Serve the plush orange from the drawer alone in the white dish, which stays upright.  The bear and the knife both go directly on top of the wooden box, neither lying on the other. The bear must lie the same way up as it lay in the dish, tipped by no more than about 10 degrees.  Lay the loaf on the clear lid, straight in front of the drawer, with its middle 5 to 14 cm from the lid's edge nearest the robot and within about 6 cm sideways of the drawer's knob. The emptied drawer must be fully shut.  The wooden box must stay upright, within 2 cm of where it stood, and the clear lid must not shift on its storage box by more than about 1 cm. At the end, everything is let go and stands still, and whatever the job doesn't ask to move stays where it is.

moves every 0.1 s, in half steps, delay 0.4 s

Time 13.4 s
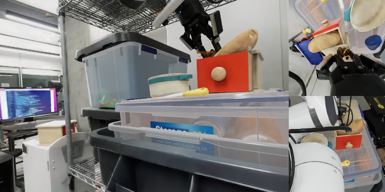C501 R555473374548587511453514587042e443418277

R516496515498500499518
R516496515498500499518
R514492514501502498512
R515480512
R510474508
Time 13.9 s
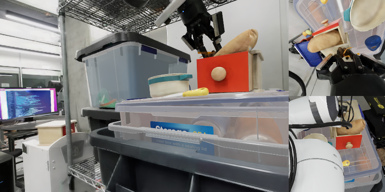C501 R556474374544589509453514587049e446421280

R505476504
R499482502
R498490499
R496498499
R497502497
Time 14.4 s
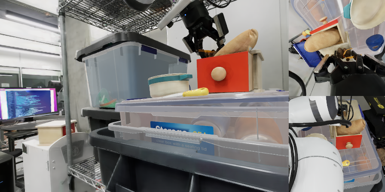C501 R558474376544589509453514587061e447423282

R497502497
R497502497
R497502497
R497502497
R497502497
R497502497
R497502497
R497500497
R497498497
R496498499
R498496499
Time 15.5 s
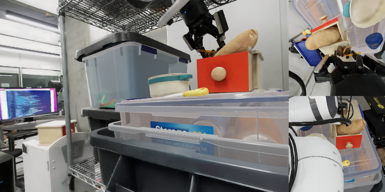C501 R558473376544589509453514587061e447423282

hold
hold
hold
hold
hold
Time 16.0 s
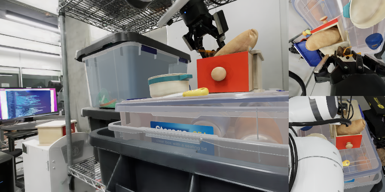C501 R558473376544589509453514587061e447423281

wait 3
R498490499506502491500
R493480497511506483500
R483468493521510474500
R471458486528514468500
R453464460532518485500
R439474437538518502500
R436482417539518520500
